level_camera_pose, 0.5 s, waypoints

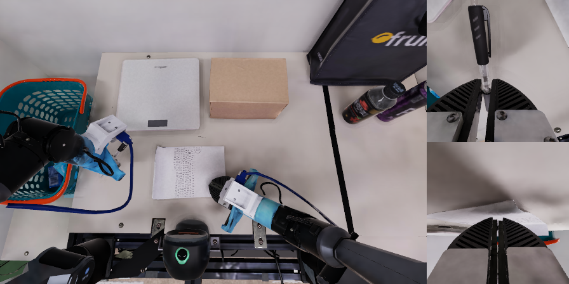R 1 560 35, -71 59 39, -48 0 -88, 0. L -287 530 99, -8 100 5, 79 9 -60, 11. Camera 583, -1 96 28, 100 1 0
R500640259429559539452500412000 L428632275492600505579509440011

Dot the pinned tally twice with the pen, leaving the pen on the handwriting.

R501642258431562538452500412000 L451621279521582554577520440000
